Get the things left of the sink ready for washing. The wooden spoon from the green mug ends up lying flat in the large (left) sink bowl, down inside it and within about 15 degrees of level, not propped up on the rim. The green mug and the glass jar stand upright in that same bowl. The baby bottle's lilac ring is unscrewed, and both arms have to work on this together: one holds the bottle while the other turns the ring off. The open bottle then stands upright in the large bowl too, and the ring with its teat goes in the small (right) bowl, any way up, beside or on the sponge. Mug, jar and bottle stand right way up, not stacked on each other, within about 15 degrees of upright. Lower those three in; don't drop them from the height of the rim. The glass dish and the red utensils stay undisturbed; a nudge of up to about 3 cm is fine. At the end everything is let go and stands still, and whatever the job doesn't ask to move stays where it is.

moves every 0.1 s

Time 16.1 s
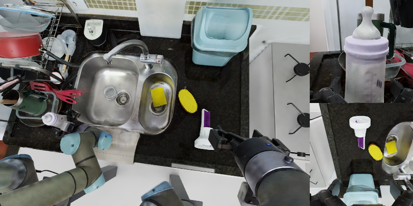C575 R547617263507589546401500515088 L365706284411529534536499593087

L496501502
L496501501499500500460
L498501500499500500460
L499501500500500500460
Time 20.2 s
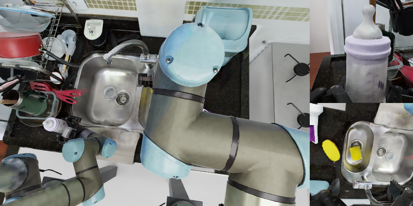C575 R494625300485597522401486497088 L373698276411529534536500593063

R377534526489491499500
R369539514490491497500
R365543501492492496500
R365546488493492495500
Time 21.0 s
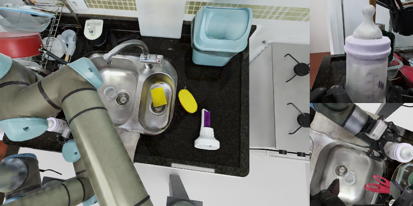C575 R403656291495600501402495480088 L373698276411529534536500593063

R415539452498495495500
R433532457499496496500
R452524465500497497500
R471515479
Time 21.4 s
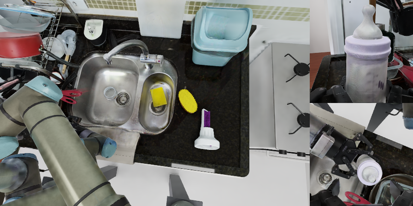C575 R380667276500600500403500475088 L373698276411529534536500593063

R487507490
R496502498
hold
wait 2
R500506500
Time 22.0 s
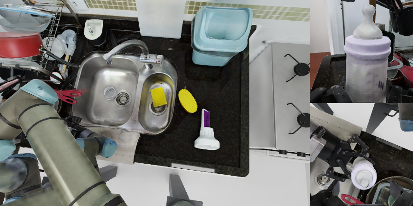C575 R378668275500600500403500475088 L373698276411529534536500593063

R499511501
R500516501
R500517501
R500517500
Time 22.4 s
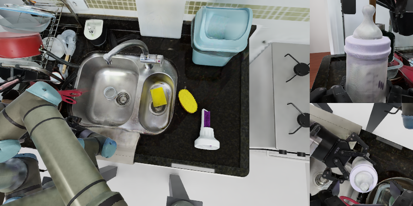C575 R377673275500600500403500475088 L373698276411529534536500593063

R500517500
R500516500
R501516500
R501511500
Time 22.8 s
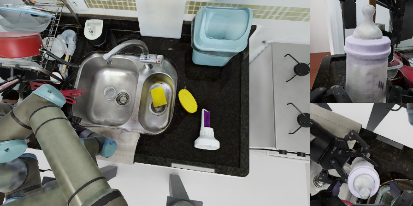C575 R377679275500600500403500475088 L373698276411529534536500593063

R501508500
R501506500
R501505500500500500460
R501503499500500500460
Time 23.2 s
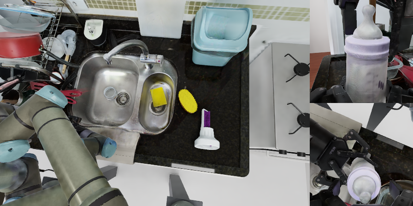C575 R377680275500600500403500475077 L373698276411529534536500593063

R501501500500500500460
R501500500499500499460
R500500500499500500460
R500501499499500500460
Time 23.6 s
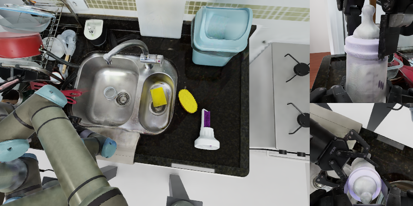C575 R377681275500600500403500475061 L373698276411529534536500593063

R500501500500493500460
R501500500500486500490
R501500500500478500490
R501500499500476500490
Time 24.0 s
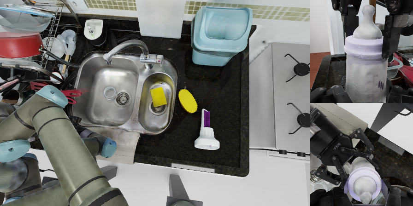C575 R377681275500600500410500457061 L373698276411529534536500593063

R500500500500472499490
R501500500500469499490
R500500500500466499490
R500500500500465500490
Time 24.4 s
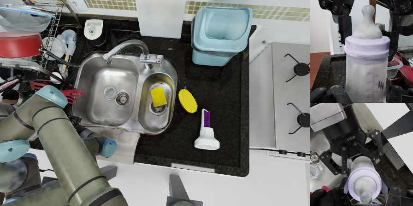C575 R377681275500600500433500426061 L373698276411529534536500593063

R500500500500465500490
R501500500500464500490
R501499500500464500490
R501499500500464500490
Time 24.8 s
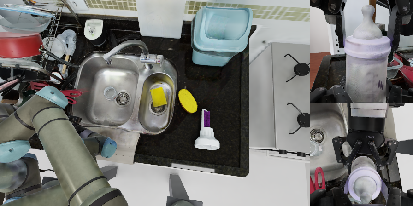C575 R377681275500600500467500406061 L373698276411529534536500593063

R501499500500467500490
R501499500500469500490
R501499500500474500490
R501499500500478500490
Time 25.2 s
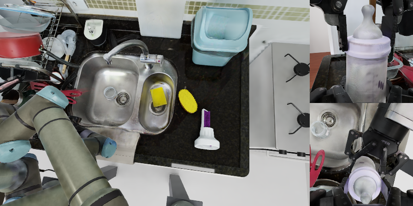C575 R377681275500600500510500400061 L373698276411529534536500593063

R501494500500488499490
R501488500500495499490
R501483501
R500482501
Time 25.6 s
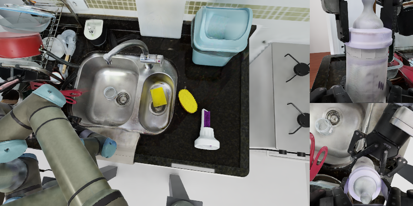C575 R377678275500600500517500401061 L373698276411529534536500593063

R500481501
R500481500
R500487500
R500494500
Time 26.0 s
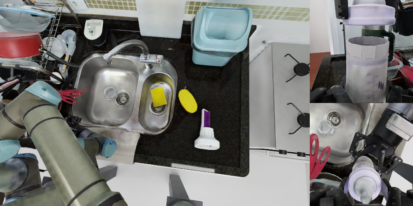C575 R377672275501600500517500401061 L373698276411529534536500593063

R500498501
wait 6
R509499507
R534497527502500502490
R571494551505500503490
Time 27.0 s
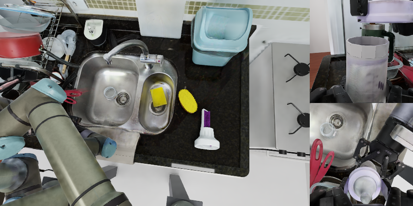C575 R385671281499600502517502401061 L373698276411529534536500593063

R607493566509500503490
R633493566511500501490
R647495556511500500490
R596497532507500500490
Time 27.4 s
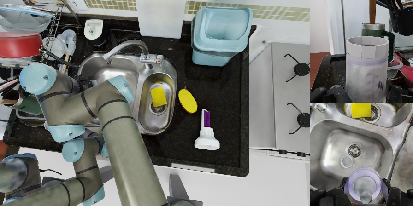C575 R430669303498599514517514402061 L373698276411529534536500593063

R591500520507501499490
R590502511507501497490
R608503509508501496490
R568501502505500497490
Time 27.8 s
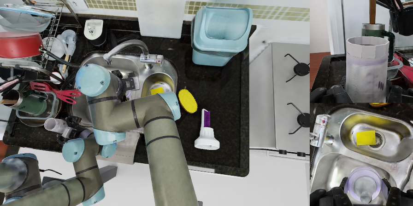C575 R463669307501597523517522404061 L373698276411529534536500593063

R530501500
R507501499
hold
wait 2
R502512502
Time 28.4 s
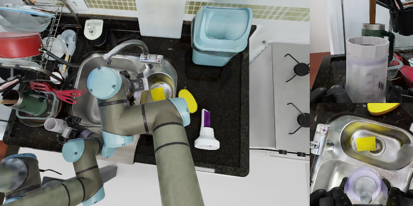C575 R467669307502597524517523404061 L373698276411529534536500593063

R509544509497500500490
R519587513493501500490
R528625510489501500490
R533644497488502500490
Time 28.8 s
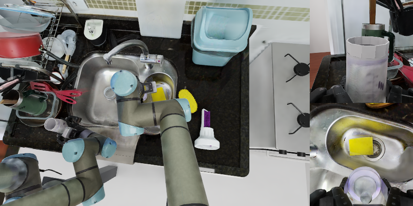C575 R474701311502599516516515402061 L373698276411529534536500593063

R535647481487502501490
R533632468488502502490
R527605465490501502490
R517567473494500501490
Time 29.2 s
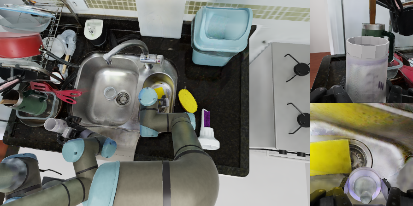C575 R485746301500600502514502401061 L373698276411529534536500593063

R507530486497500500490
R501508495
R500501499
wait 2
R500505500 L500505500
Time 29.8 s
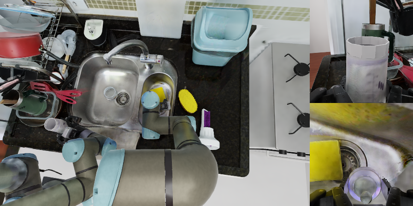C575 R486750299500600500514500401061 L373698276411529534536500593063

R500510500 L500510500
R500514500 L500514500
R500514500 L500513500
R500514500 L500513500
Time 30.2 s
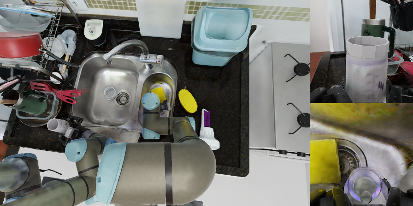C575 R486755299500600500514500401061 L373703276411529534536500593063

R500514501 L500513500
R500511501 L499511500
R500508501 L499508500
R500504500500500500515 L499504500500500500519
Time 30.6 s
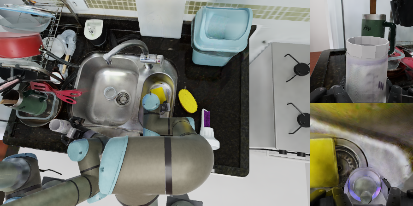C575 R486759299500600500514500401061 L373706276411529534536500593063

R500502501500500500515 L500502500500500500519
R500500501500500500515 L500500500500500500519
R500500501500500500509 L500500500500500500515
R500494500 L501495499497500493500
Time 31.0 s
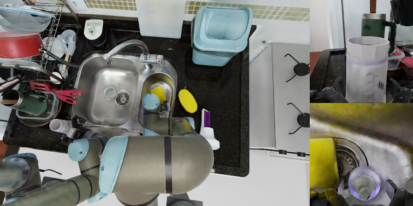C575 R486759299500600500514500401075 L373706276411530534536500593082

R500489500 L503490499494500485500
R500483500 L504486498492500479500
R500483500 L505486498492500479500
R500483500 L504486498492500479500
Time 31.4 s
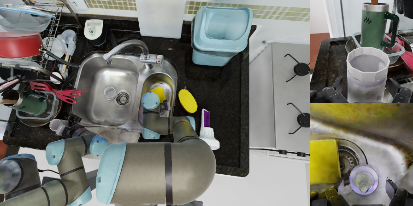C575 R486754299500600500514500401075 L375702276421553530536500593082

R500483500 L505486498492500479500
R500483500 L504486498492500479500
R500483500 L505486498492500480500
R500483500 L504486498492500480500
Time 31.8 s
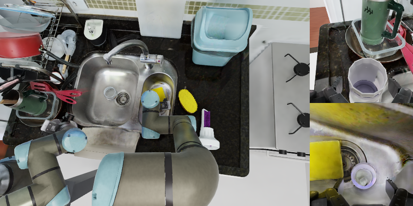C575 R486748299500600500514500401075 L376697275438574524536500593082

R500483500 L505485498492500479500
R500483499 L504490499492500479500
R501483499 L503495500492500479500
R501483498500505501512 L501500500492500479500
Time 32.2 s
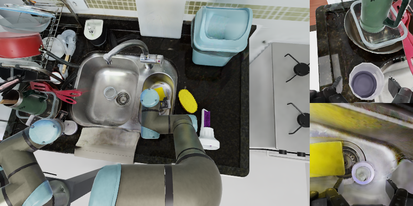C575 R486743299500600500514500401075 L378694275456589516536500593082

R502484498501509501512 L500500500492500479500
R502484497501516502511 L500500500492500479500
R503484496501519502500 L500500500492500479500
R504484495501521503500 L501499500492500479500
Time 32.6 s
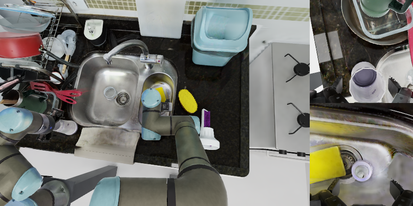C575 R487737298499600501497501400087 L378694274482598507536500593082

R504485495501521502500 L501500500492500479500
R504485495501520502500 L501500501495500487460
R504484496501521502500 L500500501498500494460
R504484495502521503500 L501499501501500500460
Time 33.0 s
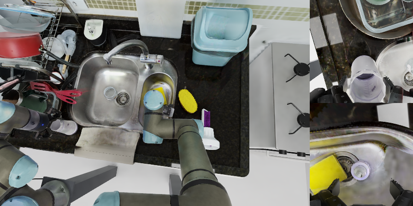C575 R488731296496600503469502405087 L378694274500600500536500593061

R504484495502521503500 L500499500501500500460
R504485495501520502500 L500499500500500500460
R504485496501520502500 L500500500500500500460
R503490497501513501500 L500500501500500500460
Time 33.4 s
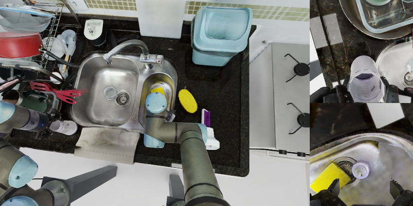C575 R490726294495600506446502416087 L378694274500600500536500593055

R503490497501514502500 L501494500
R503489497501515502500 L500488500
R504485495501521503500 L500483500
R504485494501521502500 L500483501
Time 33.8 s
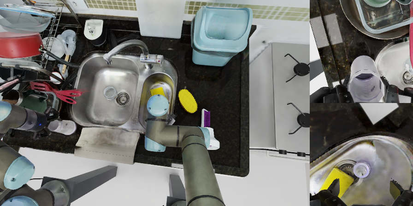C575 R491722293494599509430502429087 L378690274500600500536500593055

R504484495501521502500 L500484500
R504484495501521502500 L500484501
R505485495502519502500 L500484500
R505485495502518502500 L500483501
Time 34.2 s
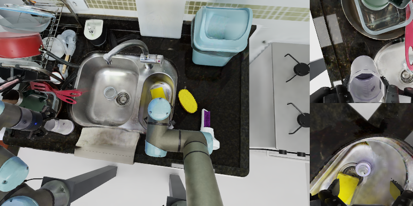C575 R492716291494599512414501449087 L378685274500600500536500593055

R504490497501511502500 L500489500
R502495499500505501500 L500495501
hold
hold
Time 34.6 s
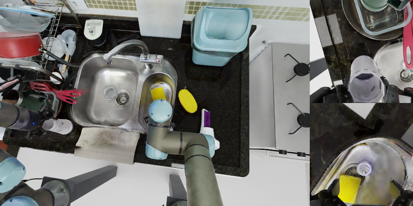C575 R493714291494599513411500455087 L378683275500600500536500593055

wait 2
R504495503501501500500
R516481508502504501500
R534459514504508502500
R552436517505511503500
R567417514507514504500
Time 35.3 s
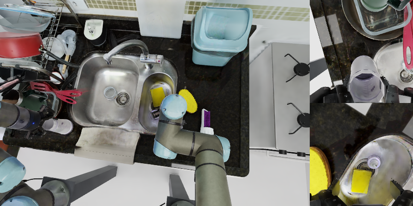C575 R506699295492598518407499464087 L378683275500600500536500593055

R576403505508517504500
R580393490510519503500
R576388475511519502500
R568388460511519501500
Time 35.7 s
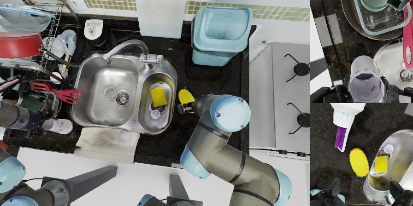C575 R534660291494595531401499486087 L378683275500600500536500593055

R554394450510519500500
R538404444510518499500
R523418445509516499500
R510435452508513499500
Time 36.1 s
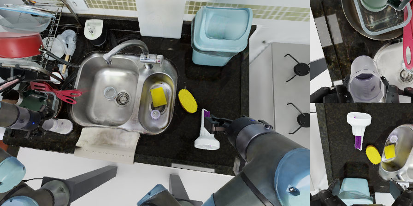C575 R547627271503590543400500508087 L378683275500600500536500593055

R502453463505510499500
R499472477503506498500
R499488489501503499500
R500497497
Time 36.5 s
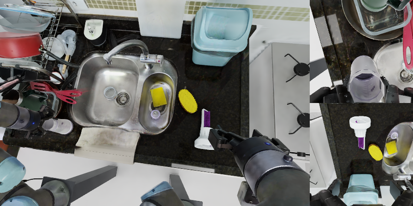C575 R547617264508589545401501515087 L378683275500600500536500593055

hold
hold
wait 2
L507500506500499499490
L524500524502496497490
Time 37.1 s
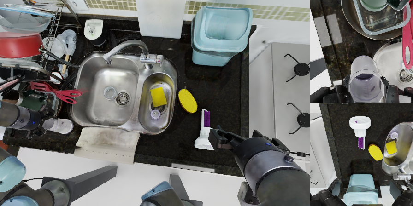C575 R547617263507589545401500515087 L378683275500600500536500593055

L550502548504492494490
L575507569505488491490
L593515579504486488490
L603525580504485487490
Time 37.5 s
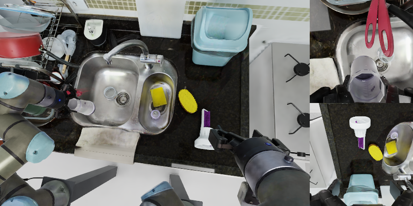C575 R547617263508589545401500515087 L406686301512599507520490597055

L603533573503486487490
L595538561502488488490
L576536545501491489490
L550526527500494493490
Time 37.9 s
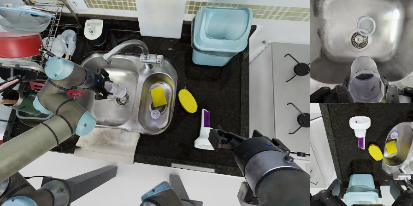C575 R547617263507589545401500515087 L436697321524596513506486599055

L522512511500497497490
L506503502
hold
hold
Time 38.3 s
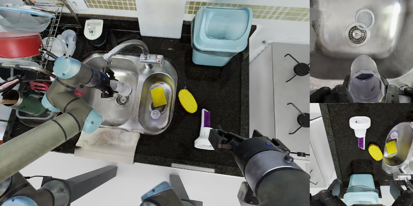C575 R547617263507589545401500515087 L441700324526596513503486599055

hold
L497510508499496501490
L489536530498485505490
L477570556497472510490
L465594568497465513490
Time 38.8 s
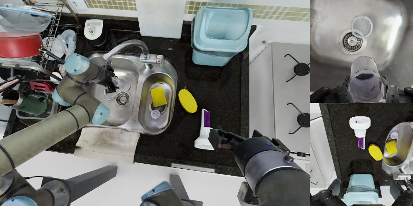C575 R547617263507589545401500515087 L438711333518597515488487598055

L461595562498466513490
L468571541499475509490
L484535519500488505490
L495510504500497501490
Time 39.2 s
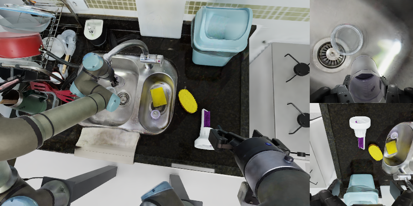C575 R547617263507589545401500515087 L426738350501599516458485589055

hold
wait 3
L500505500
L500508501
L500510502
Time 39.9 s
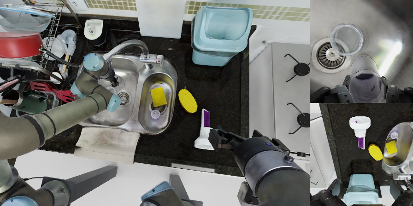C575 R547617263507589545401500515087 L426740350501599516458486589055

L500509503
L500508502
L500506501
L500503501
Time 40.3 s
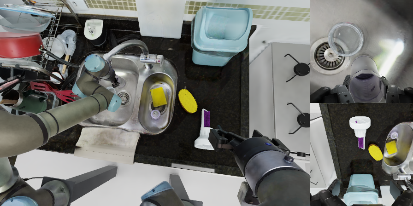C575 R547617263507589545401500515087 L426742350501599516458485589055

L500502501
L500501501500500500523
L501500501500500500523
L501500501500500500523
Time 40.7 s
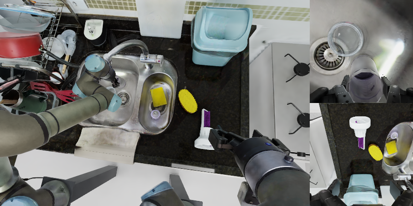C575 R547617263507589545401500515087 L426743351501599516458485589066

L500500501500500500519
L500495499500500500506
L500489499
L500484498
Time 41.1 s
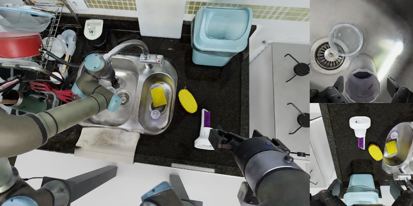C575 R547617263507589545401500515087 L426741350500599516458486589078

L500484498
L500484497
L500485497
L501484497
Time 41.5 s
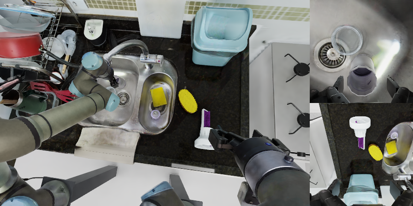C575 R547617263507589545401500515087 L426736350500599516458486589078

L500485497
L500489498
L500495499
hold
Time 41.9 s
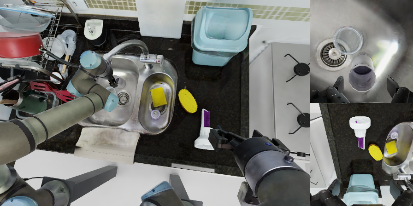C575 R547617263507589545401500515087 L426733349501599516458486590078

hold
L497493496500500502500
L487478482499501506500
L472458463498502512500
L456441445497504517500
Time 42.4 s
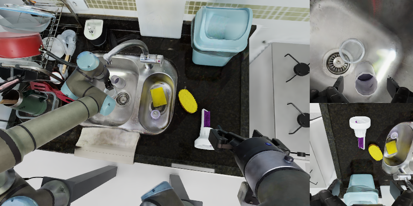C575 R547617263507589545401500515087 L420723340491599514461483590078

L442431433497505521500
L432430426497506523500
L428435426498507523500
L431445434499507521500
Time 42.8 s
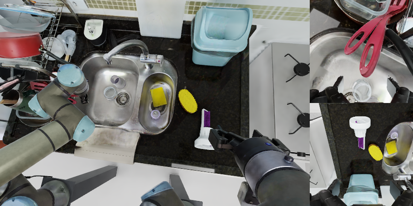C575 R547617263507589545401500515087 L396699314465593513473477594078

L442458448499506517500
L462474468500504511500
L483489486500502505500
L496498497
